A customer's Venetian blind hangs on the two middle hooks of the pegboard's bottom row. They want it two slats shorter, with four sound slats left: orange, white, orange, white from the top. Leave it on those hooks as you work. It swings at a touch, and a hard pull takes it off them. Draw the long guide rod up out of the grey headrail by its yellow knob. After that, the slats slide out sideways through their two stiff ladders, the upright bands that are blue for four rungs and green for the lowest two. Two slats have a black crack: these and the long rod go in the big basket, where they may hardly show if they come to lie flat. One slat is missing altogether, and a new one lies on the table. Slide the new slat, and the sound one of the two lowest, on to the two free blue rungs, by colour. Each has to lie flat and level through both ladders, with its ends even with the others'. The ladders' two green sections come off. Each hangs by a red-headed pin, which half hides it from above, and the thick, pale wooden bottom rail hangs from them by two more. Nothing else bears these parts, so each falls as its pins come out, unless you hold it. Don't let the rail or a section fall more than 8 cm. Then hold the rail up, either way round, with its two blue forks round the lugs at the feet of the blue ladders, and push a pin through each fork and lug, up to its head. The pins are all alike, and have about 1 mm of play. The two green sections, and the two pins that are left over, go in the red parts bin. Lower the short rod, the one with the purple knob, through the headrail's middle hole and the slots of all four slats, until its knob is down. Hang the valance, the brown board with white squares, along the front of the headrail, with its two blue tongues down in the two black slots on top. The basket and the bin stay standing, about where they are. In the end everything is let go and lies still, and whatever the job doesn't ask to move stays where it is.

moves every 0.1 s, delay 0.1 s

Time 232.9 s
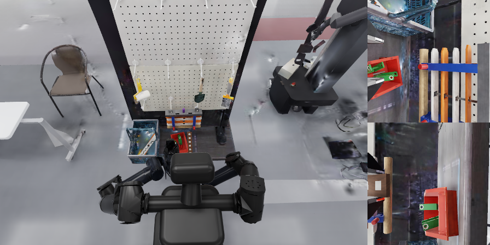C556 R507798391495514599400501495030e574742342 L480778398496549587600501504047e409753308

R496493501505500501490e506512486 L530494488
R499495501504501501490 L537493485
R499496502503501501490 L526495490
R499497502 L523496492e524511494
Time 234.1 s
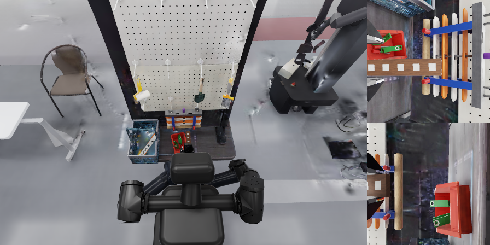C556 R506796391496508600400500496030e577748335 L503774389496550587600500505047e432763303

L507499497
L508500497
L506500497e511503491
Re505505492 L503500499e508503491
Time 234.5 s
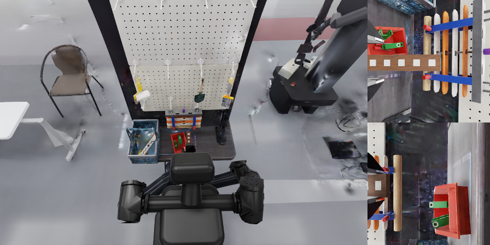C556 R506796391496508600400500496030e578749333 L506773388496549587600501505047e435764303

Re505504492 L501501498
R502501500
hold
hold
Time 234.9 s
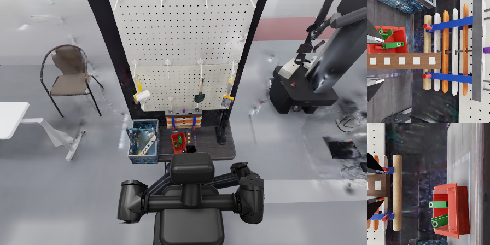C556 R506796391496508600400500496030e578749332 L506773387496550587600500505047e437765301

hold
hold
hold
hold
hold
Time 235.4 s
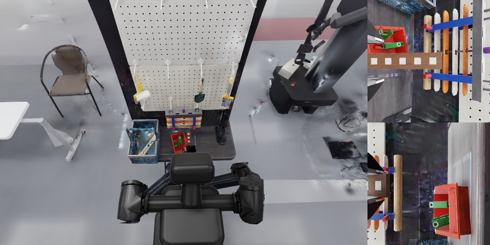C556 R506796391496508600400500496030e579750331 L506773387496550587600500505047e437764301

hold
L500505509
L500509517
L499506515
L499504513
L500505513501500499500
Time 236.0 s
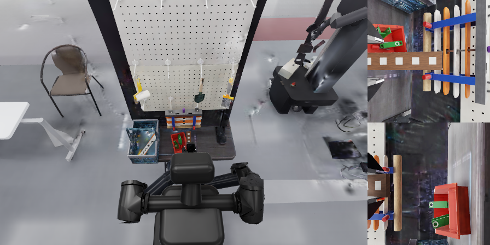C556 R506796391496508600400500496030e579750331 L506776393496550587600500504047e437764303

Re503504493 L499506513
Re503504492 L499505511
R502501499 L499503507
L499501506
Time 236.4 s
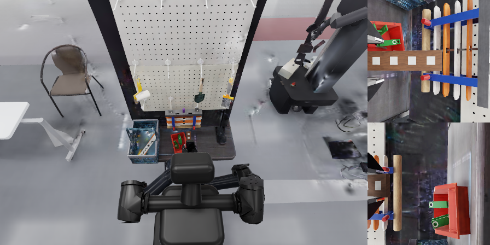C556 R506796391496508600400500496030e579750330 L506778396496549587600500504047e437764305

L500502506
L500503508
L500503508
L500502507501499499500
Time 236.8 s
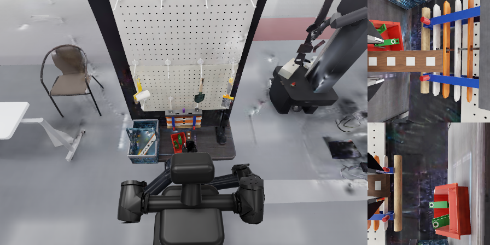C556 R506796391496508600400500496030e579751329 L506780399496549587600500504047e437764306

L500501504501499499460
Re502503495 L500501502500500500460e497498505
Re502502495 L500500501500500500464e497498505
L500500501500500501471
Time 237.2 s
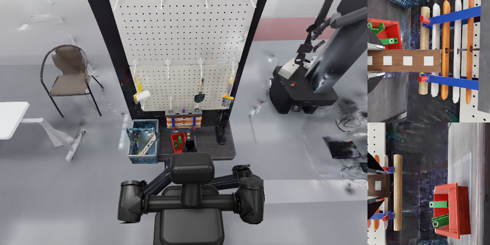C556 R506796391496508600400501496030e580751329 L506780400496549587600499505029e437763307

L499500501500500500471
L499500501500500500471
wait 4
R500500500500500500519
R500500500500500500519
R500500500500500500516
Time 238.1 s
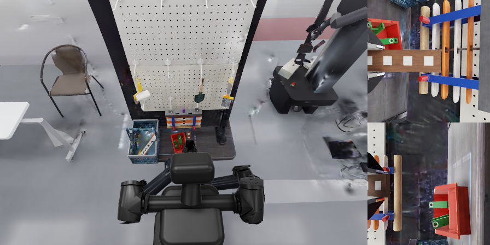C556 R506796391496508600400500496042e580751328 L505780400496549587600499505029e437763307

R500500500500500500505
hold
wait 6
R501499486
R501498472
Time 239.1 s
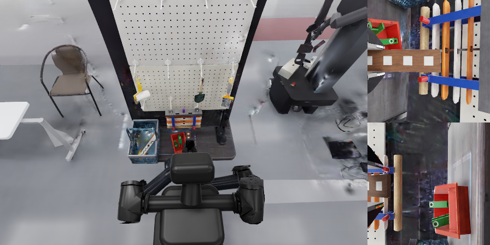C556 R506795390496507600400500496047e581751328 L505780400496549587600499505029e437763307

R509499466
R517498468
R519499475e523502479
R523499483e526500478 L499496501502501504490
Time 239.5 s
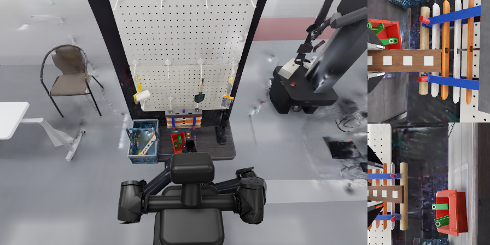C556 R511794378495507600400500495047e588751324 L505780400496549587600499505029e437763308

R533499490 L499493503503502508490
R534497495 L499491505503503508490e496495515
R532497494 L498488507503504511490e496494518
R533497493e528489483 L497485509504505515490
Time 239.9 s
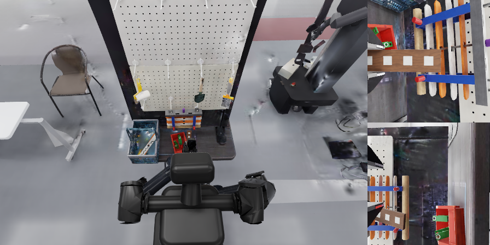C556 R525793375496508600400500496047e598748318 L505777401493546589599512501029e436762312

R524498495e520493484 L499487507504504511490
R518499496 L499486508504504511490
R513498497 L497486508505505515490
R510499498 L497481511506506517490
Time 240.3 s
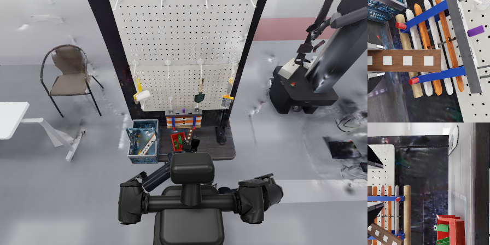C556 R533792374496508600400500496047e605746314 L504772404491539592595531496029e436759318

R502500499 L497481511506506518490e504494515
L497480511506506518490e506494513
L499482509505506516490
Re501502494 L499481510505506517490
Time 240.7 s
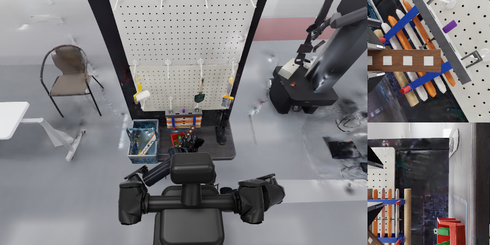C556 R534792373496508600400500496047e606745313 L502765408490530595583555491029e436756325

Re501502494 L498481510505506518490
L498480510506506517490
L498481510506506517490
L497481511506506518490
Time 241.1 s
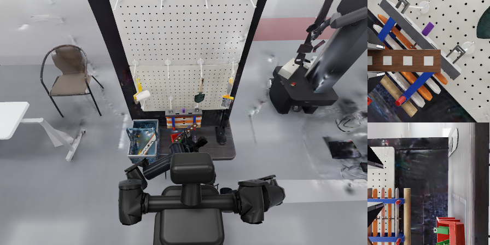C556 R534792373496508600400500496047e606745312 L501759411491522597566574489029e436751333

L497481511506506518490
L497481511506506518490
L497481511506506518490
L497481512506505518490
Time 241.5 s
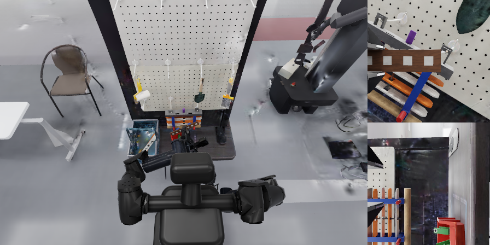C556 R534792373496508600400500496047e606745312 L500752415495513599544589490029e434742342

L497481514506505518490
L497481519506504519490
L496480523507503519490
L498485526506501516490
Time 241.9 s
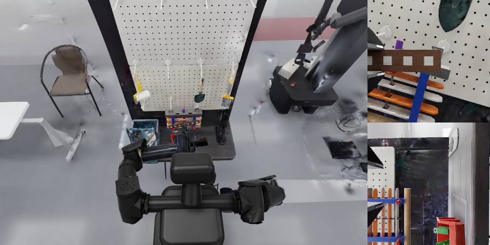C556 R534792373496508600400500496047e606745312 L499747420499507600519598494029e433730352

L500491524504499512490
L502495519503499508490
L502496515502499506490
L502498512502499505490
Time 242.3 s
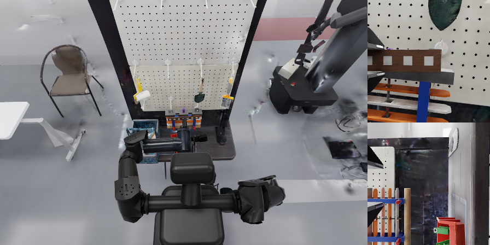C556 R534792373496508600400500496047e606745312 L499745428497502600506600498029e436721358

L502499509501499503490
L501500508500499502490
Re501501495 L501499508501499502490
Re501501495 L501499508501499503490
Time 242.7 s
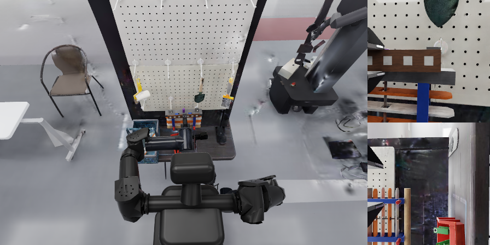C556 R534792373495508600400500495047e606745312 L499744432496501600502600499029e438718359

L502501508
L501500506
L500499503
hold
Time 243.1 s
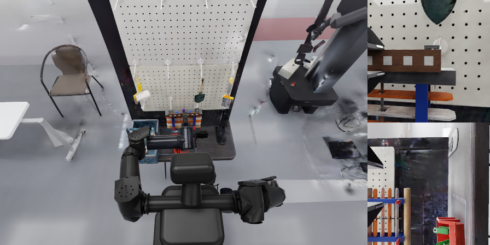C556 R534792373496508600400500496047e606746311 L500744434495500600501600500029e440717360

hold
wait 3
L501502502501501501490
L501504504
L500506503
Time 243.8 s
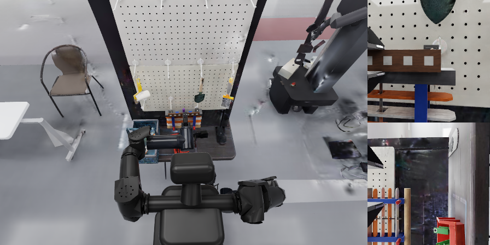C556 R534792373496508600400500496047e606746311 L500745435496500600500600500029e440716360

L500506501
L501508500
L501509500e501497501
L501510500499501500490e500496501
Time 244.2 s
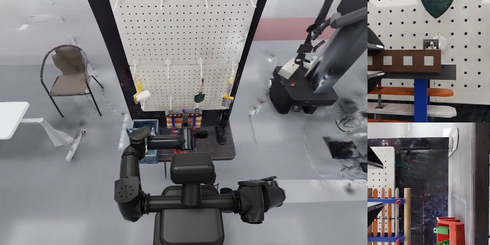C556 R534792373496508600400500496047e606746311 L500748435496500600500600500030e440716360

L500506501
L500504500
L500503500
L500502500
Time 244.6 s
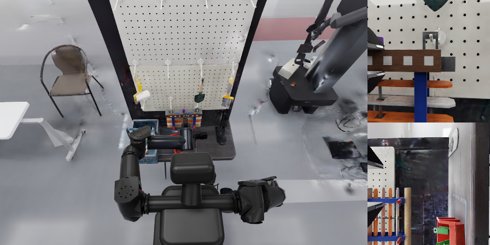C556 R534792373496508600400500496047e606746311 L500749435497500600500600500030e440716360

hold
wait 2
L500502499
L500503498
L500502499500500500514
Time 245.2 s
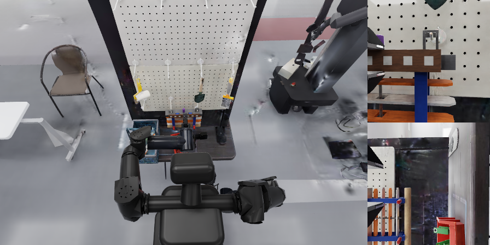C556 R534792373496508600400500496047e606746311 L500750435497500600500600500030e440716360

L500502499500500500513
L500501499500500500511
L500501500
hold
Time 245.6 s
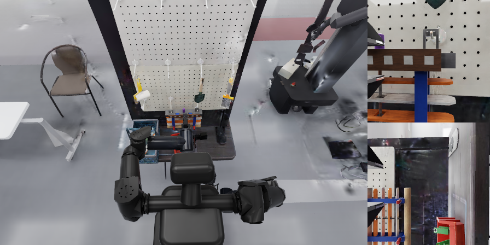C556 R534792373496508600400500496047e606746311 L500750435497500600500600500041e440717360

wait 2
L499500487
L498499474500501500500
L489501469499506499500
L480500471499510499500
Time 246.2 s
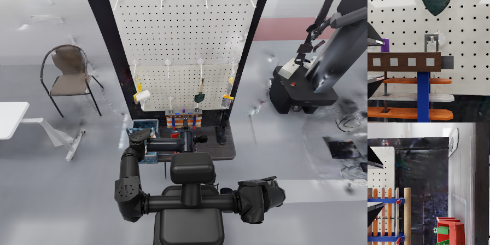C556 R534792373496508600400500496047e606746311 L500750427501500600500600500041e435718358

L475498475500510501500
L474495476500510501500
L474494475500511500500
L474494478501511500500
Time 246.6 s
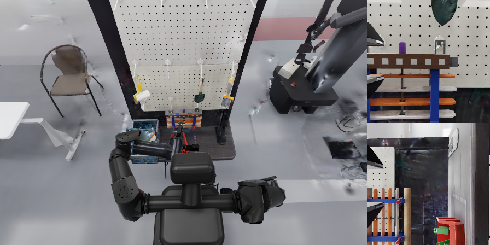C556 R534792373496508600400500496047e606746311 L491749416517500599501600500041e420713355

L481496486501507501500
L484497489500505501500
L487496488500505500500
L486497489500505501500
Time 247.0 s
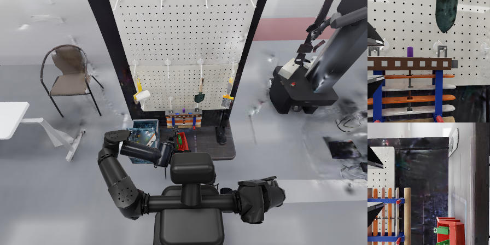C556 R534792373496508600400500496047e606746311 L485748410526500596501600500041e409705352

L488498491500504501500
L490498493500503501500e485493491
L492498495500502500500e487496492
L492499495500502500500
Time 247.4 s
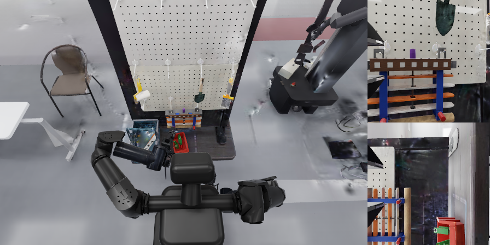C556 R534792373496508600400500496047e606746311 L482747406531500595500600500041e403701349

L493499495500502500500
L493498495500502500500
L494498495500502500500
L496499498
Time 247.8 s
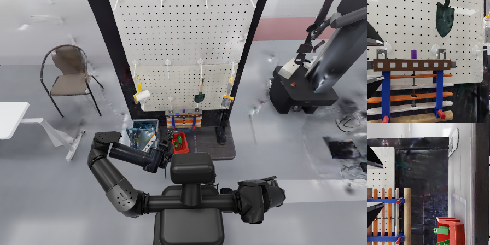C556 R534792373496508600400500496047e606746311 L480747404535500594500600500041e401699348

L498500500
hold
hold
hold
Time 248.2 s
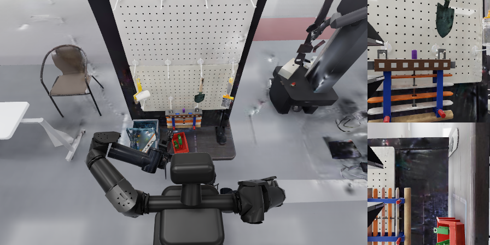C556 R534792373496508600400500496047e606746311 L479747404535500594500600500041e400698347

hold
hold
hold
hold
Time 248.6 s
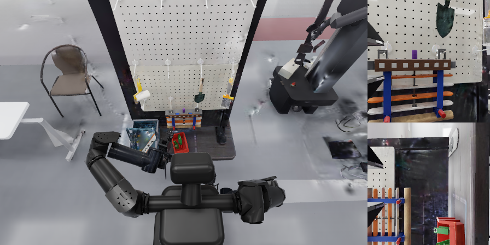C556 R534792373496508600400500496047e606746311 L479747404535500594500600500041e400698347

hold
hold
hold
hold
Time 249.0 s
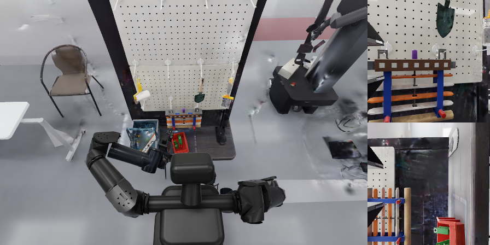C556 R534792373496508600400500496047e606746311 L479747404535500594500600500041e400698347

hold
hold
hold
hold
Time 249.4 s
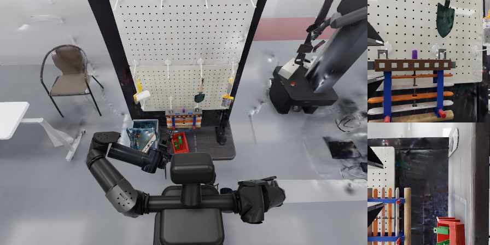C556 R534792373496508600400500496047e606746311 L479747404535500594500600500041e400698347

done
